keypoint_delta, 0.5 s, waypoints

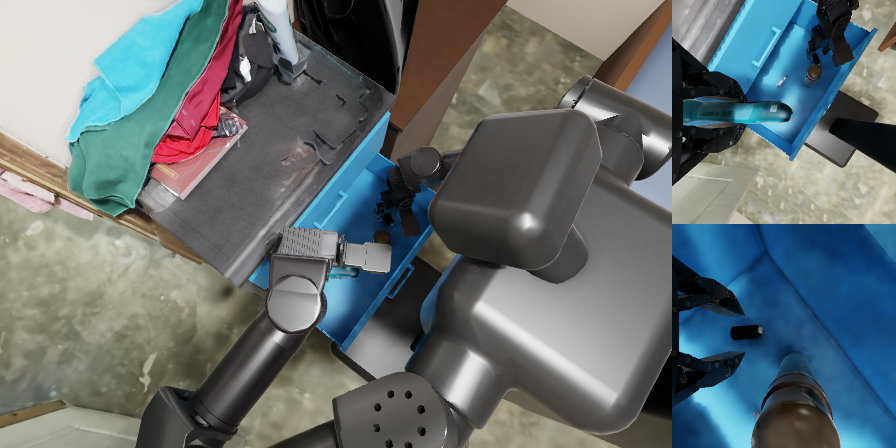R 170 1184 362, -1 100 -1, -97 -1 -26, 54. L -36 813 125, 0 100 0, -10 0 -99, 33. Camera 835, 0 96 27, 100 0 0

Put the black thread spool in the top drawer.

R502546500506499509501502493 L500500500503500533496500468
